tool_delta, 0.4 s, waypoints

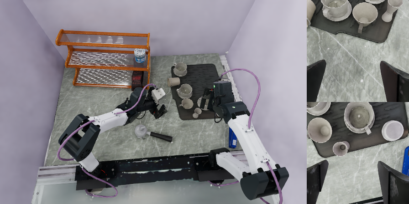R 292 774 380, 12 76 63, 98 1 -20, 81. L 48 835 410, 83 39 40, 44 -2 -90, 87. Camera 957, 0 89 45, 100 0 0

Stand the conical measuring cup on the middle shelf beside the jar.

R482610575505487491499 L510529593506502501501
